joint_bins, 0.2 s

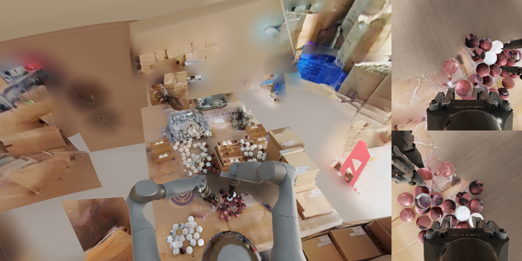R joints -138 -80 50 77 93 -27 -29, 521 -187 75, -1 1 -100, 93 -37 -1, 42. L joints 159 73 -86 -77 -159 31 -25, 480 -75 71, 0 -39 -92, -21 -90 38, 36. Camera -51 68 1310, 70 -4 -71, -8 -100 -2

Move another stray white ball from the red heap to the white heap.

126 127 127 128 126 129 130 105 130 129 128 130 129 128 129 64
